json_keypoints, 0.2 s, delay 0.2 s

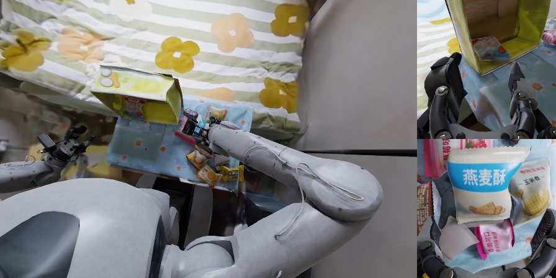R 359 -173 112, 24 29 -93, 96 -22 18, 120. L 239 350 147, 84 -54 1, -54 -84 0, 55. Camera 215 -202 868, 14 3 -99, 19 -98 0
{"right": {"points": [330.3, -206.9, 223.2, 291.6, -157.1, 99.5, 425.6, -188.1, 124.0]}, "left": {"points": [137.7, 414.5, 145.9, 218.9, 318.5, 147.4, 259.1, 381.9, 147.1]}}

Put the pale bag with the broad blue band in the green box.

{"right": {"points": [331.0, -204.4, 217.1, 292.4, -154.4, 93.3, 426.7, -185.4, 118.1]}, "left": {"points": [137.7, 414.4, 145.8, 218.9, 318.4, 147.5, 259.2, 382.0, 147.1]}}
